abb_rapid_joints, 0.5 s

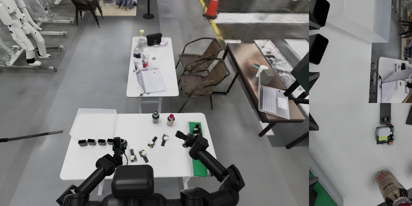R joints -31 -60 48 -104 -8 51 31, 511 -360 101, 48 6 -87, 78 -48 40, 72. L joints -11 30 -41 -100 52 19 49, 519 161 78, 85 8 -52, 9 -100 0, 70. Camera -62 -56 1307, 62 -4 -78, -3 -100 3
T_ROB_R: MoveAbsJ [-31.4,-59.8,48.4,-103.6,-7.7,51.5,31.3], vmax, fine, tool0;
T_ROB_R: g_MoveTo 72.2;
T_ROB_L: MoveAbsJ [-10.8,30.2,-40.6,-99.9,52.2,18.8,49.4], vmax, fine, tool0;
T_ROB_L: g_MoveTo 69.5;

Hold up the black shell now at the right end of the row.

T_ROB_R: MoveAbsJ [-42.4,-56.6,64.1,-98.5,10.1,40.5,44.0], vmax, fine, tool0;
T_ROB_R: g_MoveTo 73.4;
T_ROB_L: g_MoveTo 70.4;
